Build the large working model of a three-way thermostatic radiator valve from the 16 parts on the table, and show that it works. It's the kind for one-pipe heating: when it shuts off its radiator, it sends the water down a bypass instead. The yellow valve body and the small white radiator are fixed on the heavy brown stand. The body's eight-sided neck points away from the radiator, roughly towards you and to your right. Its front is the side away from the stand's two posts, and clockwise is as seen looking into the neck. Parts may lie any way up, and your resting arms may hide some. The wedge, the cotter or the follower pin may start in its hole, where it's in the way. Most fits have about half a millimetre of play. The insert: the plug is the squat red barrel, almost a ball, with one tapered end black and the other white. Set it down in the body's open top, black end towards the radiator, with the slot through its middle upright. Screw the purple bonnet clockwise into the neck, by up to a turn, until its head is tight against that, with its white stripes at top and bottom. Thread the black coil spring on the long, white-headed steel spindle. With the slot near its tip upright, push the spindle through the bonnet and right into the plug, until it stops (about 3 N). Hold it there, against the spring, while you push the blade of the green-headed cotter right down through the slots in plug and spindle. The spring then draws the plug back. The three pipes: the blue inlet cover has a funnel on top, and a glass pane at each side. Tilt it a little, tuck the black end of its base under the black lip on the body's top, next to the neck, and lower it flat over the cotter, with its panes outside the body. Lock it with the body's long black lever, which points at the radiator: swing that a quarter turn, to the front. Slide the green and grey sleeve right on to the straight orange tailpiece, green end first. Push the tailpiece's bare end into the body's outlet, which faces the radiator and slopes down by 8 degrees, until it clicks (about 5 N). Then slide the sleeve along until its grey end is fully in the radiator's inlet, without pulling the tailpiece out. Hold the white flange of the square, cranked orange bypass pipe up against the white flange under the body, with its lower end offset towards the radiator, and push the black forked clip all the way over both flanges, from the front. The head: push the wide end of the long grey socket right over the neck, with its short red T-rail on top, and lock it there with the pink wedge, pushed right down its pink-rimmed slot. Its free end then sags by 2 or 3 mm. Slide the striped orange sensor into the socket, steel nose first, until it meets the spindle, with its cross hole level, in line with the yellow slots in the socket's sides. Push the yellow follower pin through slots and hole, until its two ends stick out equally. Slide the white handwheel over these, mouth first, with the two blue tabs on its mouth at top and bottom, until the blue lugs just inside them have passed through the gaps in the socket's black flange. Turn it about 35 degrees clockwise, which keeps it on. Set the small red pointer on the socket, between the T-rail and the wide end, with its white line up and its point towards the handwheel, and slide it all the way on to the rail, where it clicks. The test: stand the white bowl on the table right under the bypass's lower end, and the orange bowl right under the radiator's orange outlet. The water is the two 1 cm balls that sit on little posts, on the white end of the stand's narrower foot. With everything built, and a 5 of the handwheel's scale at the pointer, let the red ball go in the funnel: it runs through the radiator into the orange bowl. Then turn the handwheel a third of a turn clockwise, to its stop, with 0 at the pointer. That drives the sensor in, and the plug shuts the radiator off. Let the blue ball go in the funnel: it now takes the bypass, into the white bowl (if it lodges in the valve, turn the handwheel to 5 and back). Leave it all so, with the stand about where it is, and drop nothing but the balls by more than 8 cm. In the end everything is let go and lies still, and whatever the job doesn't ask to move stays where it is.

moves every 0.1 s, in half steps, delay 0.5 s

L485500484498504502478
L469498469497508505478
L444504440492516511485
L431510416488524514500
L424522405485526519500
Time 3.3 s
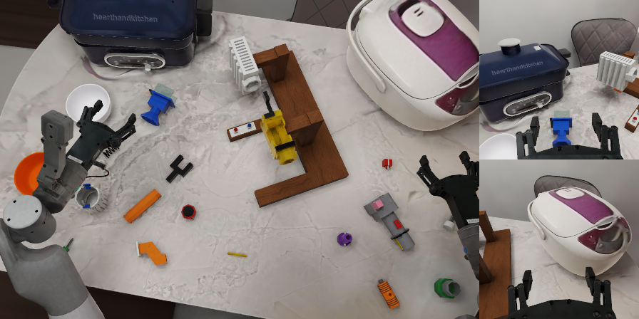C572 R598678312489525596599498512071e568707194 L437680335536525590593501463071e430708213

L429528402483526519500
L443536400481530521500e411422415
L453542398481532521500e419414414
L469560396480534524500
L483564399479534522500
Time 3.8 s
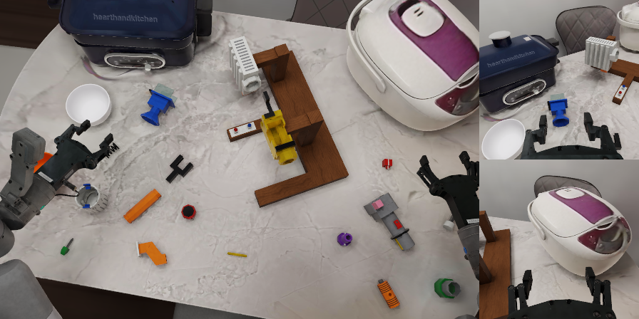C572 R598678312489525596599498512070e568707194 L426681318550534580584505446050e415701204

L507574406477536522500e448390431
L521582407477536522500e459400450
L539586417479536522500
L552584425481534519500
L567582436483532517500e473444498
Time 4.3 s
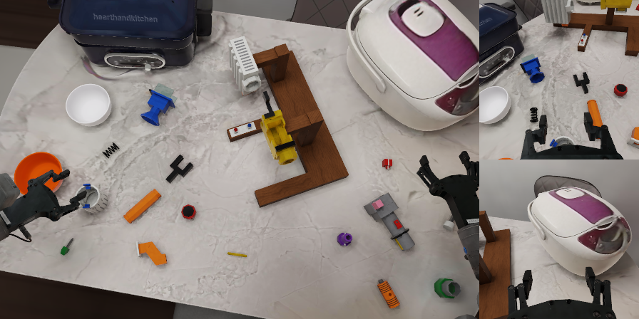C572 R598678312489525596599498512070e568707194 L417691293562554556562509422050e398683186

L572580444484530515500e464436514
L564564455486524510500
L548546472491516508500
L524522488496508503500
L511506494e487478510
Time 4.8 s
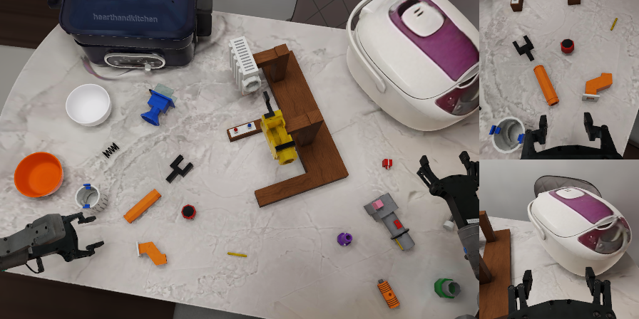C572 R598678312489525596599498512070e568707194 L427712274563573528535505407050e390665178

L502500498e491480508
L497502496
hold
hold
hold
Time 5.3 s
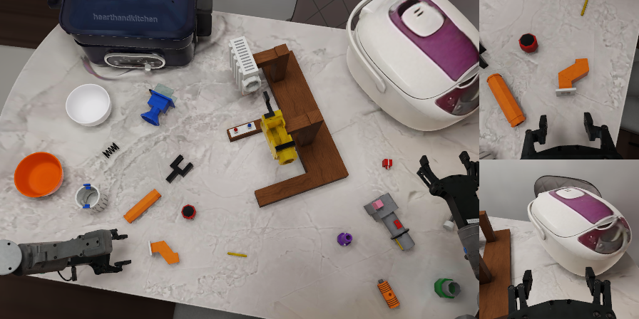C572 R598678312489525596599498512070e568707194 L437721268562577516524501403050e386658181

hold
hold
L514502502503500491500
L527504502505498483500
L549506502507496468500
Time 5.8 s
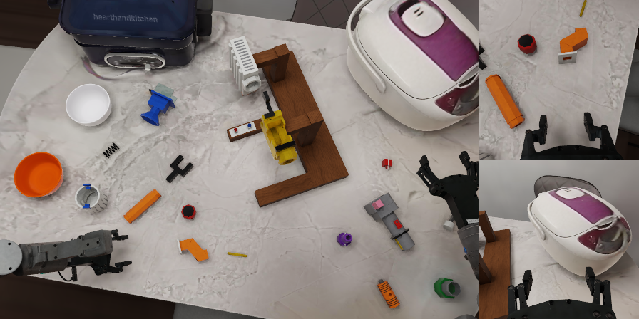C572 R598678312489525596599498512070e568707194 L437721268562577515523500403050e385656182

L565506503511494456500e504510499
L572508504512494451500e503518506
L569512499511496454500
L553506503508496462500
L539504504506496473500
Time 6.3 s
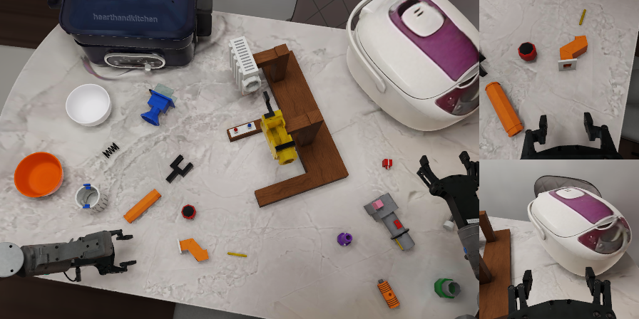C572 R598678312489525596599498512070e568707194 L442722268570569518524501403050e386658181

L521502503504498487500
L508500501
hold
hold
L513516506
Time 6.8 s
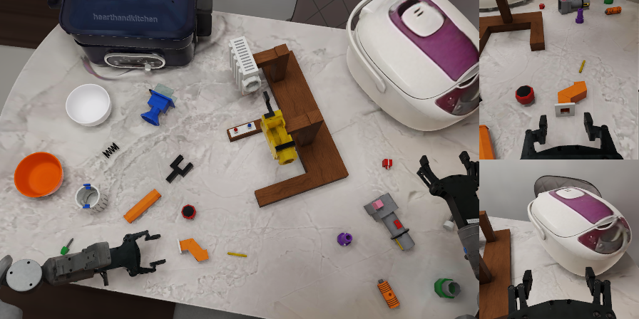C572 R598678312489525596599498512070e568707194 L456723269588539526528501404050e387664182

L526530508
L521522507
L517518505
L517520505
L517518505
L513514506
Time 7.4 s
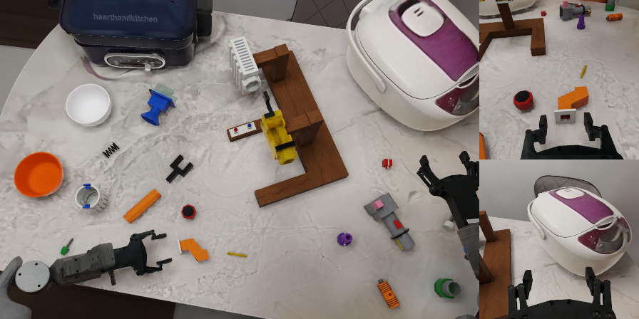C572 R598678312489525596599498512070e568707194 L460725270589536527529501404050e388667183

L511512504
L509510503500498500489
L509510503500498500489
L508508501500500498493
L509508503
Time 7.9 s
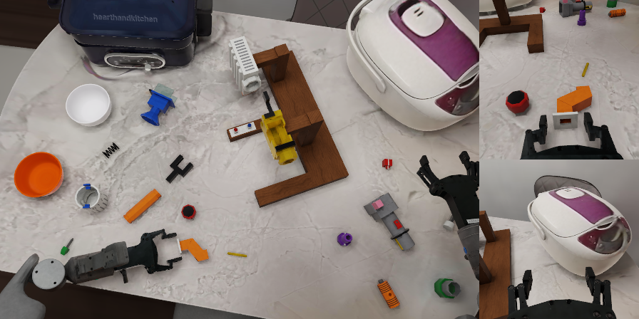C572 R598678312489525596599498512070e568707194 L464730271589536527528501404050e389671186

L509508503
L504504501500500500460
L502502502500500500460
L500500502500500500467
L500500500500500500467
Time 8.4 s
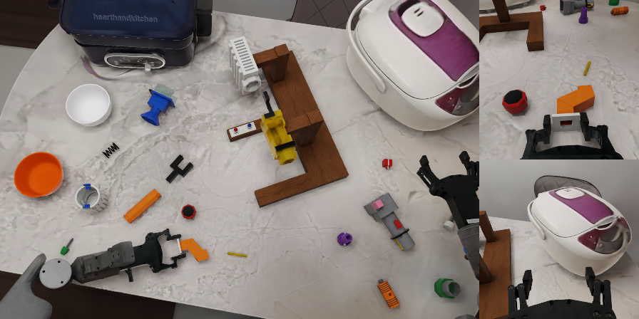C572 R598678312489525596599498512070e568707194 L466733272589536527529501404040e390673186

L500500500500500500467
hold
hold
hold
hold
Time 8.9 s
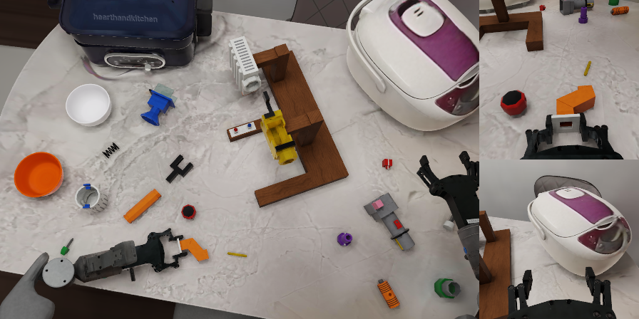C572 R598678312489525596599498512070e569707194 L467734272590535527529501404034e391674187

R482506489493490497462 L504478499
R464514478489482494462 L506456499502502502490
R435524460480466489473 L539442502523518506490
R412534446471454486491 L569442503544534511490
R407538440467450483500 L586444506552540510490
R405540439467450483500e613436461 L586452508552540510490
R407538438469450483500e613424475 L586456508553540512490
R408542436468450481500 L589454510553540512490
R406540436468448481500 L588454508552540510490
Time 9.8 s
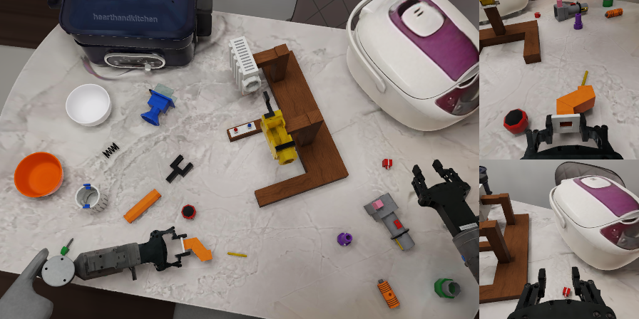C572 R586682305470539587594495534033e580702189 L474725272591536522517517403034e390674190

R407536438469448483500e592414544 L588452508552540508490
R416530445471454484500e582412557 L588452508552540510490
R427532449473456482500 L589452510552540510490
R434526456477462485500 L588452508552540510490
R441520463480466489500 L588452508552540510490
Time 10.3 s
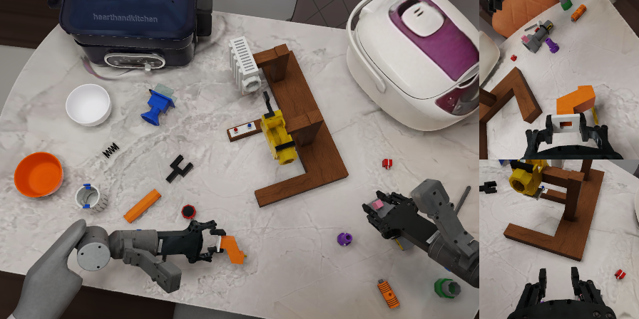C572 R561692289445566552568499573033e604686186 L495716274591540507480558421034e392683205

R458512477487476492500e518460560 L590452507554540507490
R473506486493484493500e517462542 L588454508554540509490
R493504495497494494500 L568464505540532508490e541480603
L551470504527522504490e520468584
L519492505515510506490
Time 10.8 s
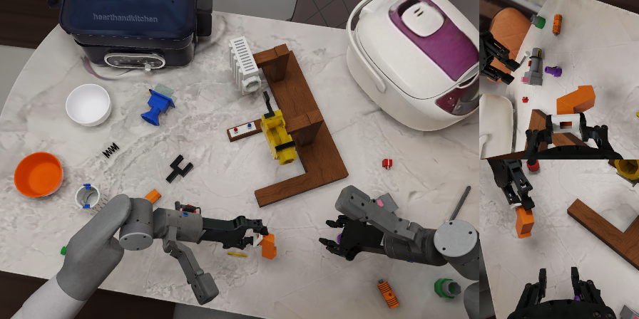C572 R542699275441580512537513592033e619671200 L516706275586550495451581467034e403692227

Re506486499 L506496501506504501490
Re506486499
hold
hold
hold
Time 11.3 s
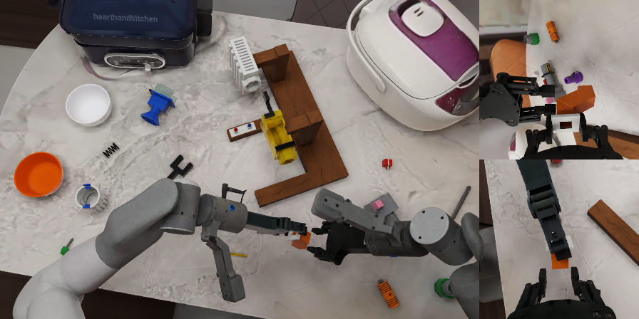C572 R538700274443582506531515594033e621666207 L530699277582557492443582504034e414692247

hold
hold
hold
hold
hold
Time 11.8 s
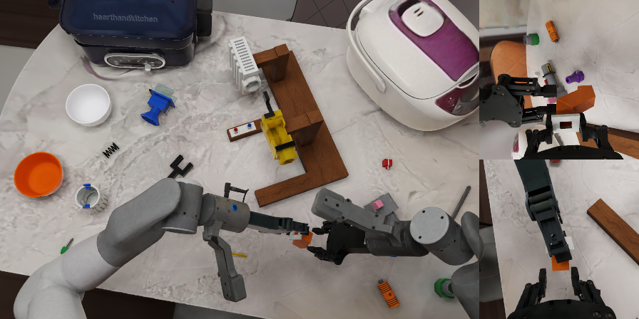C572 R538700274443582506531515594033e621665208 L531699277582557492443582506034e414692248

R492514501
R485524505500498502500
R480526503
R484522503e503490508
R488516500e507482505
R496514503
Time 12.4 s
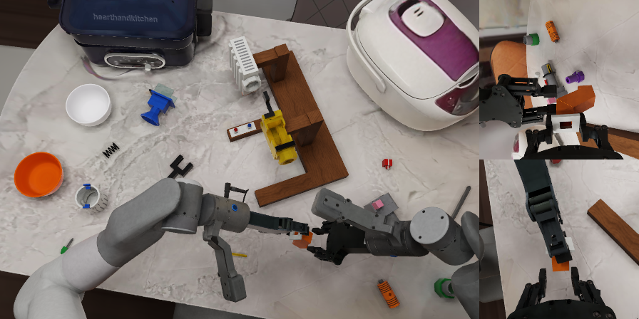C572 R538700274443582506531515594033e621665208 L531699277582557492443582506034e414692248

R494508501
R494508501500500500494
R494510501500500500494e505488503
R494508501e507484503
R498506500
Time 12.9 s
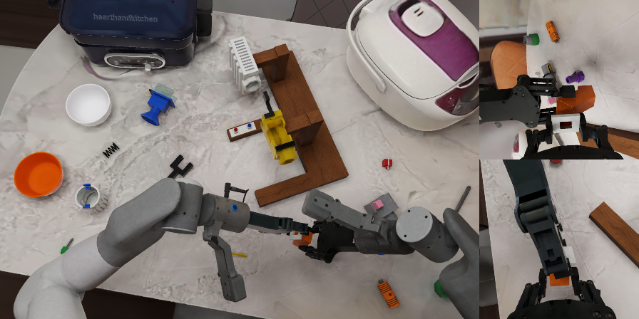C572 R535706275442582506530515594033e621665209 L531699277582557492443582506034e414692248

R496506501
R496504501500500500472
R498502500500500500472
R498502500500500500478
R498502500500500500478
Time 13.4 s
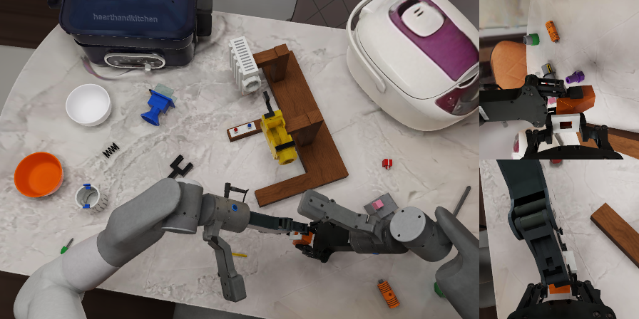C572 R533708275442582506530515594027e621664210 L531699277582557492443582506034e414692248

R500500500500500500478
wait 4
L500500500500500500514
L500500500500500500509
L500500500500500500507
hold
hold
hold
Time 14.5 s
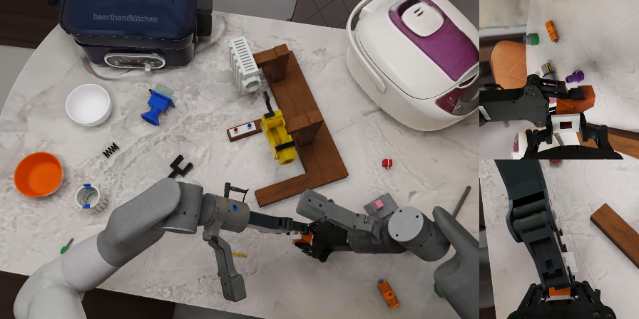C572 R533708275442582506530515594022e621664210 L531699277582557492443582506034e414692248

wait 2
L484488501
L468476503
L459474509e453460510
L457472509e449452510
L471486509
L491496506
hold
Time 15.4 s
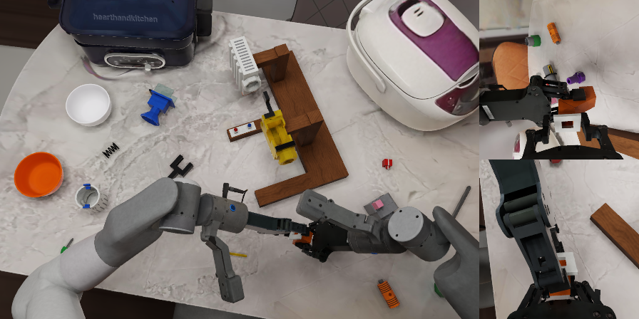C572 R533708275442582506530515594022e621664210 L528697276582557491444582506042e412690248

hold
L489510520509496503484
L480518538515494506484
L457532562528492510489
L439544585539490514500
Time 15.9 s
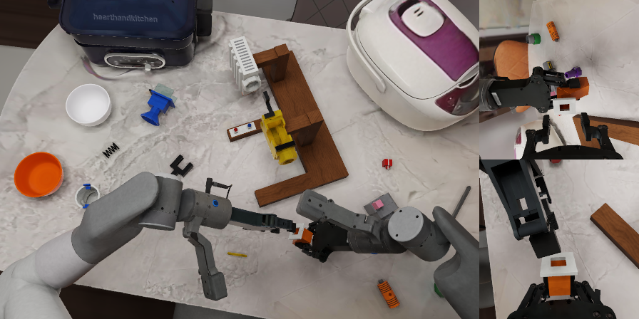C572 R533708275442582506530515594022e621664210 L523693277582557492443582506042e405685249

L423550584540492520500
L415548575540496522500
L407548564539502526500
L402550555535504531500
L394548548532508533500
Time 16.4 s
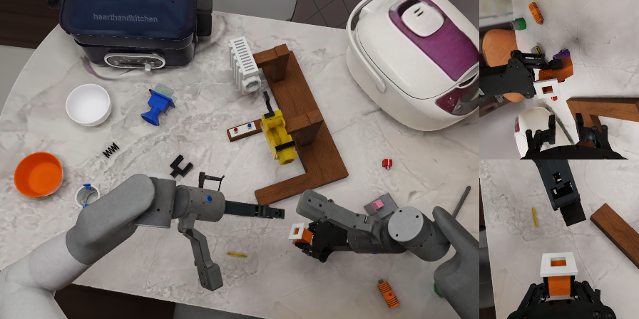C572 R533708275442582506530515594022e621664210 L517697287579561505439577517027e402683247

L391546538528510536500
L386544531525510539500
L386542521521512539500e454430481
L383540515515512542500e455422485
L378536512511512543500
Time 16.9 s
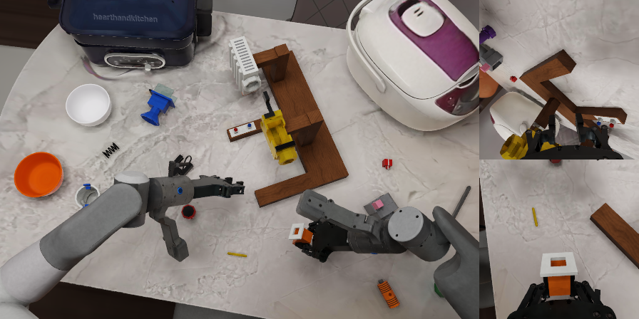C572 R533708275442582506530515594022e621664210 L495709305564571529425551543027e393678239

L406522507507508533500
L430516503504504524500
L468506501502504510500
L488502502
L496500503
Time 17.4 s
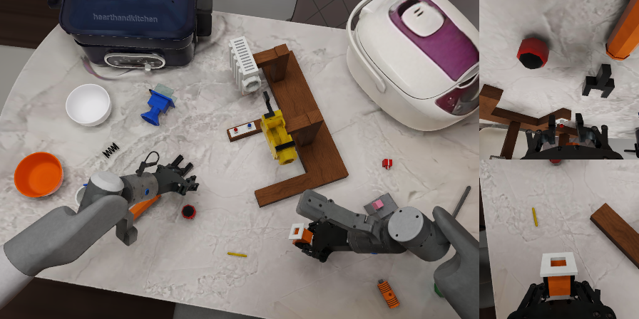C572 R533708275442582506530515594022e621664210 L463720312539584539421509560027e383664234

L496500503
hold
hold
L501520508
L506538511
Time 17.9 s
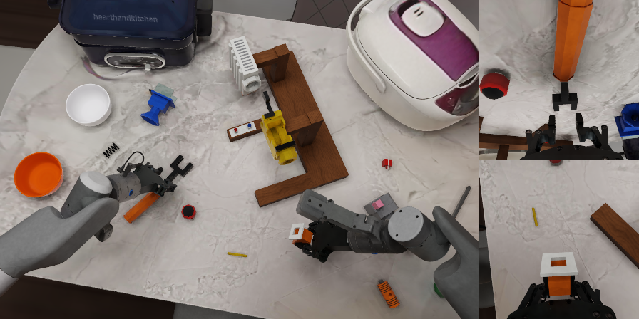C572 R533708275442582506530515594022e621664210 L455722312532586539422501562027e380659232

L511532506
L511526504
L509526505
L509526505e504500513
L507522503e502496514
L503512504
L503510504500500502490
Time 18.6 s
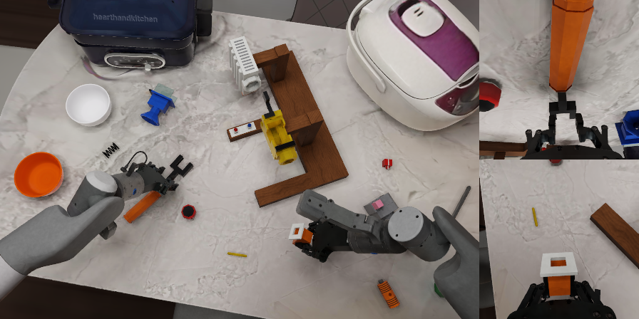C572 R533708275442582506530515594022e621664210 L455728314531587540421500562027e382661233

L505512505500500500490
L505512503500500500493
L505510503
L506510501e502494510
L504508501500500498482e499492508
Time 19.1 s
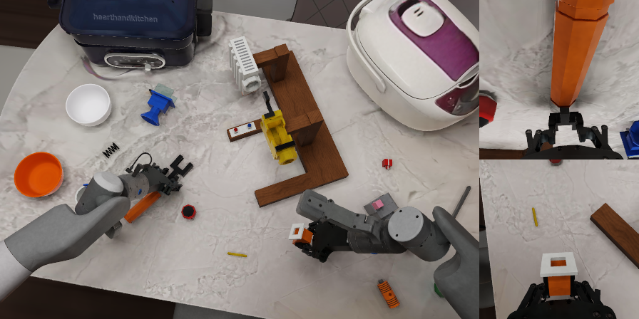C572 R533708275442582506530515594022e621664210 L456732315531587539422500562025e382662235

L498502502500500500482
L498500502500500500488
L500500500500500500489
L500500500500500500489
hold
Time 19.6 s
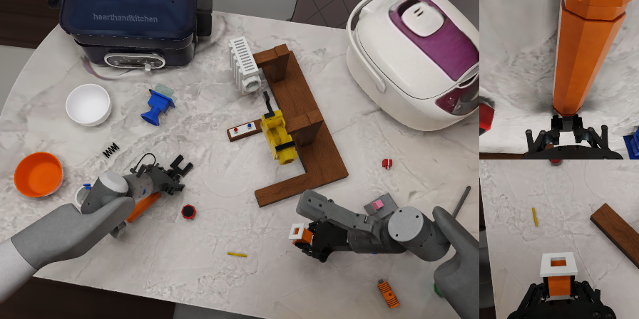C572 R533708275442582506530515594022e621664210 L458735315531587539422500562012e383663236

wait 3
R496504511507506505490
R493506519512514510490
R487512534521526519490
R484516549529534526490
R480522552531540529490
R478522554533542531490
R476522553534544533490
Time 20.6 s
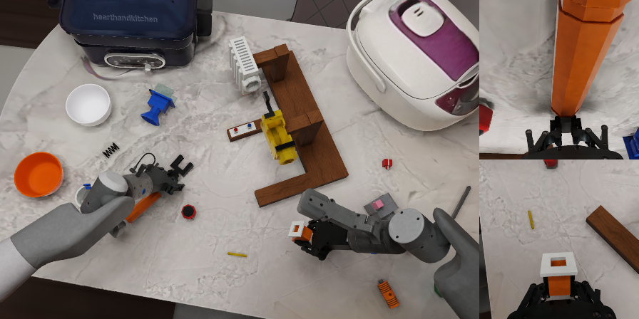C572 R532708277441580510533512594022e621666208 L457735316531587539422500562012e383663237

R478524554532544533490
R480526554532544533490 L500478500e495482507
R479526556534542533490 L502458502e493474507
R477526558534542533490 L540442510501512496490
R477526560534544533490 L583440513500522490490
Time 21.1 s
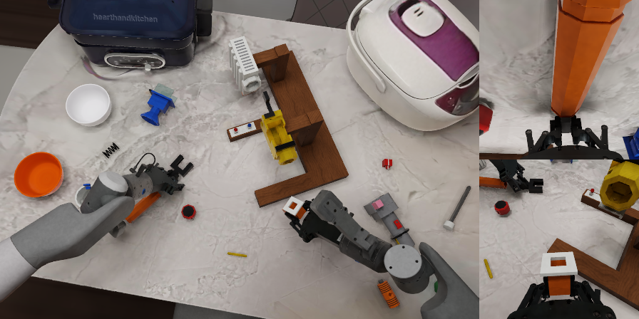C572 R528711293435555553561496579022e615676192 L457735316531587539422500562012e383663237

R468520578525532526490 L607442513502530488490
R459516598515520518490 L609446512502532489490
R471498592510510509490 L608446505503534495490
R473496569 L608442501504536497490e546478582
R488494536 L599438496505538503490e546456586
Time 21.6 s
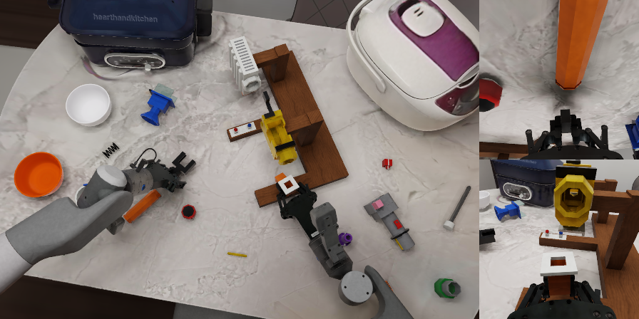C572 R524716311458509590590497543022e592695184 L465726316537586535427503568012e385661242

R494496511e485504507 L586436496506538511490
Re491502497 L564448496506530509490
L542464497505520507490
L516484501503508506490e512464522
L510494500e504474512
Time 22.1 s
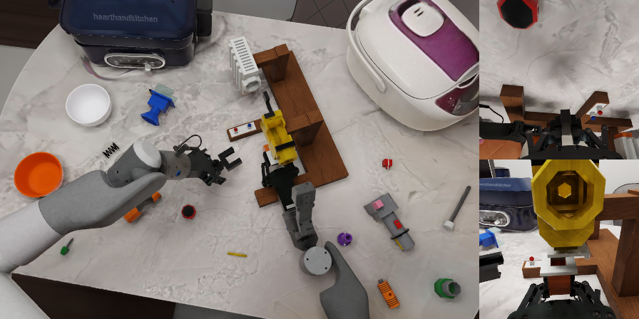C572 R517718328465500594594501535022e576705194 L491713316549584523451505587012e395661257

L497500505
L496500503
hold
hold
hold
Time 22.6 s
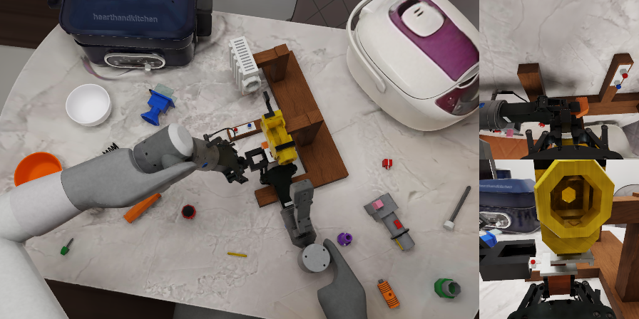C572 R516717328465500594594501535022e575706195 L501705315547586517466500594012e402654268

R504496501
R509492503500502498490
R511490502
R509488503
R507490503
R504488501
R504490501
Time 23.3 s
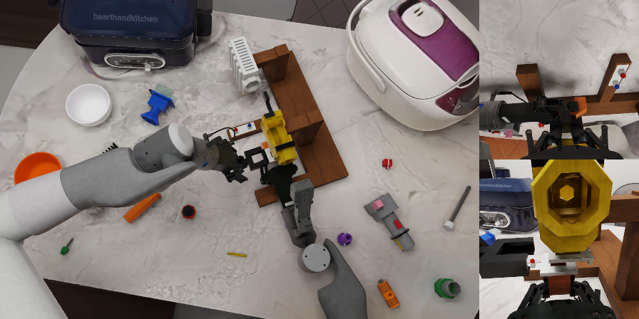C572 R517718328465500594594502535022e575706195 L501705315547587518465500594012e402652268

R504492501
R502496500
R502496502
R502496502
hold
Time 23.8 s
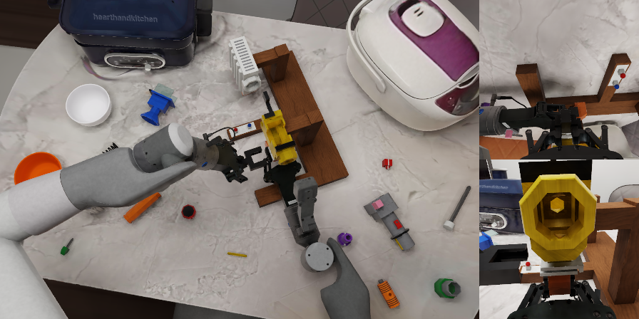C572 R519716329466500594594501534022e576705195 L501705315547587518465500594012e402652269

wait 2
L506500501
L511500504
L512500502e506478509
L514500502500502500490e504468512
L511500504
L512500502502502500490
L510500498
L504500499e501484504
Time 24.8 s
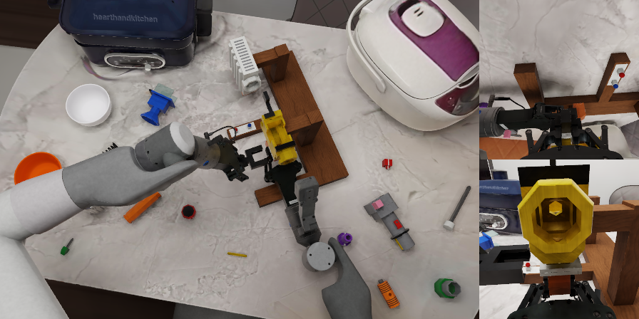C572 R519715329466501594594501534022e576705195 L502705316547586517465500594012e403652269

Le501484504
hold
hold
hold
hold
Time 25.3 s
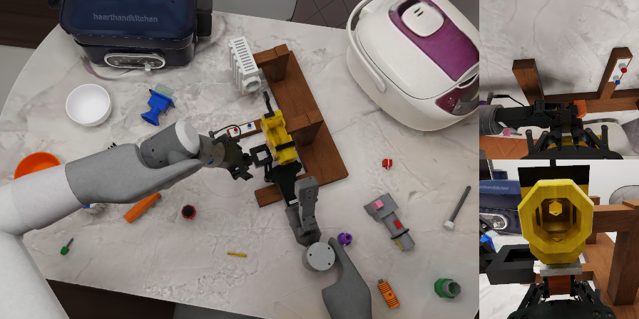C572 R519715329466501594594501534022e576705195 L504705316548586518466499594012e404648271

hold
L502502498
L504504497
L504502497
L501502496e503484504
Le503484504
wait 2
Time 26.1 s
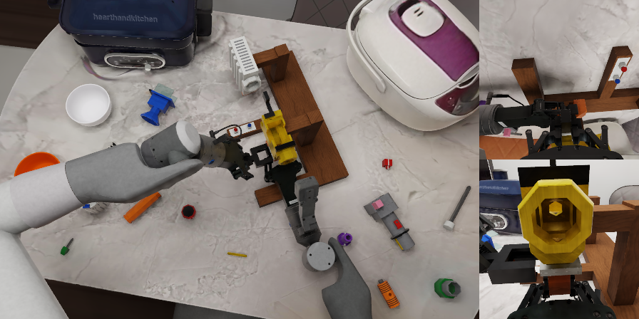C572 R519715329466501594594501534022e576705195 L504705317547586519466498594012e404647271

hold
hold
hold
hold
hold
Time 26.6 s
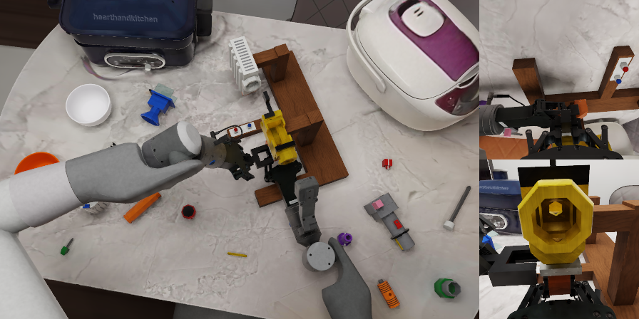C572 R519715329466501594594501534022e576705195 L504705316547586518466499594012e404645271

hold
hold
L503500504
L503498506498498500490
L505498505
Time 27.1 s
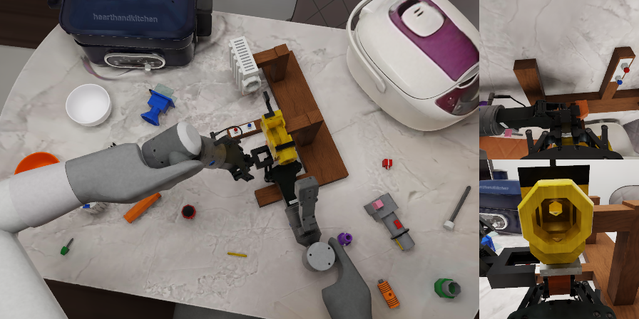C572 R519715329466501594594501534022e576705195 L504705316547586518466499594012e404644272

L509498503e508470509
L509500503e508464509
L505498507
L507498505
L509500503
L505500503e507482505
Le505482503
hold
